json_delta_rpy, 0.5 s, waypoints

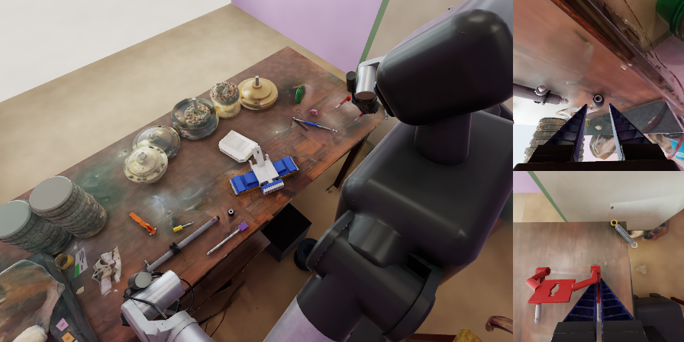R 291 -583 36, -2 -53 -85, -100 6 -1, 8. L 383 577 30, 41 29 -87, -57 82 0, 43. Camera 49 386 910, 37 -39 -85, -72 -69 0

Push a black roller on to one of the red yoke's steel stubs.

{"right": {"position": {"x": -0.1, "y": -0.3, "z": 0.0}, "grip": 0.00}, "left": {"position": {"x": 4.6, "y": 3.5, "z": -13.3}, "rotation": {"roll": -0.1, "pitch": 0.1, "yaw": -0.1}, "grip": 0.37}}
